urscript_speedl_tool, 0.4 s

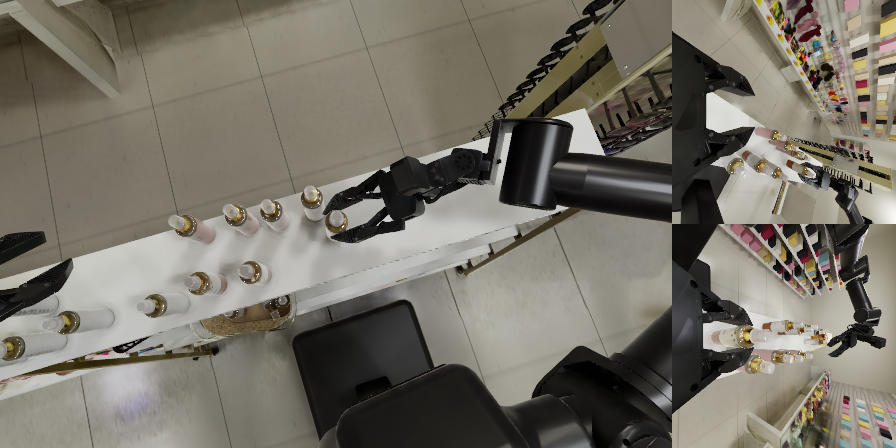R -3 675 125, -83 50 -26, -30 0 95, 41. L -441 590 65, 51 61 60, 76 0 -65, 60. Camera 794, 0 98 18, 100 0 0

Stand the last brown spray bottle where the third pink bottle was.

speedl(in_tool([0.101, -0.064, 0.179, -0.82, 0.01, 0.49]), a=5) # right
rq_move(255) # right
speedl(in_tool([0.000, 0.000, 0.000, 0.00, 0.00, 0.00]), a=5) # left
rq_move(103) # left
